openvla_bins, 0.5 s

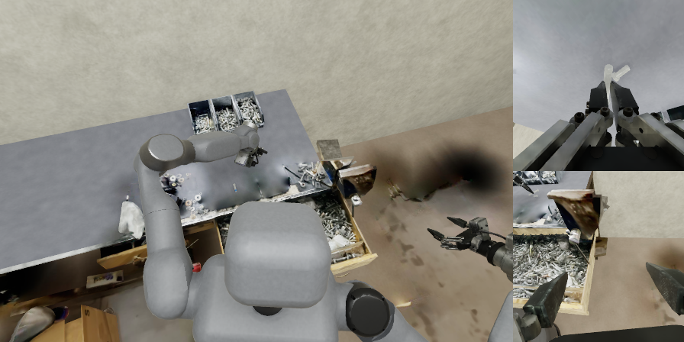R 601 174 1021, -38 -30 87, 89 -38 26, 88. L -1 -76 1385, 14 14 98, -93 -33 18, 7. Camera 1181, 2 -52 -85

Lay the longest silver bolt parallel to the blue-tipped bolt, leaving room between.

128 128 128 128 128 128 255 128 165 98 124 110 99 0
